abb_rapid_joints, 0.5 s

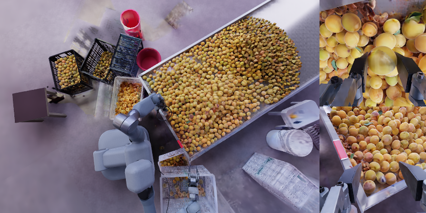R joints -134 -4 105 113 58 -4 -52, 423 -146 213, 28 84 -47, 94 -12 33, 53. L joints 61 72 20 -125 43 -20 -36, 299 396 132, 36 -25 -90, -10 95 -30, 35. Camera 197 291 1417, 3 11 -99, 98 -18 1
T_ROB_R: MoveAbsJ [-134.4,-4.3,105.3,113.3,58.0,-4.3,-52.4], vmax, fine, tool0;
T_ROB_R: g_MoveTo 52.8;
T_ROB_L: MoveAbsJ [60.6,72.3,19.7,-124.8,43.3,-20.4,-36.1], vmax, fine, tool0;
T_ROB_L: g_MoveTo 35.1;

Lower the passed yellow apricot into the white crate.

T_ROB_R: MoveAbsJ [-143.7,-21.8,101.4,117.9,57.2,7.9,-29.5], vmax, fine, tool0;
T_ROB_R: g_MoveTo 51.9;
T_ROB_L: MoveAbsJ [64.1,66.0,-0.5,-127.3,33.0,-18.5,-32.6], vmax, fine, tool0;
T_ROB_L: g_MoveTo 30.5;
